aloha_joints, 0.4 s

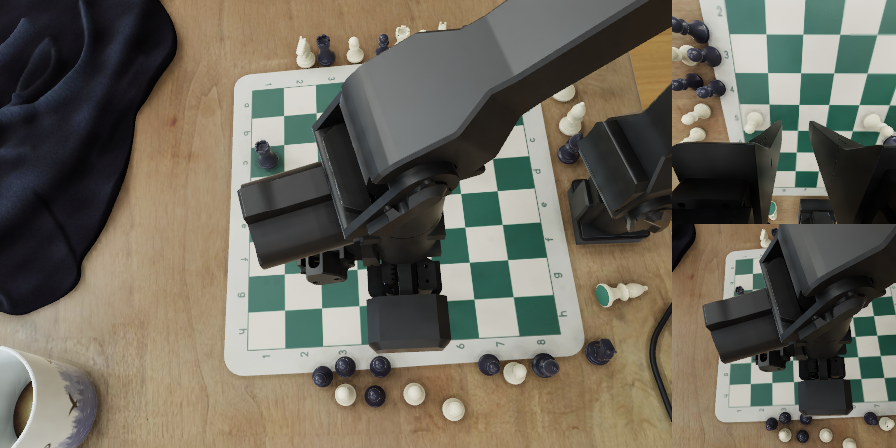R joints 15 81 48 -57 0 14, 208 54 59, 0 0 -100, 1 -100 0, 25. Camera 221 204 563, 9 -35 -93, -99 1 -10
[0.256, 1.414, 0.830, -0.986, 0.003, 0.243, 0.29]

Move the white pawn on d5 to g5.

[-0.127, 1.377, 0.791, -0.981, 0.011, -0.149, 0.29]
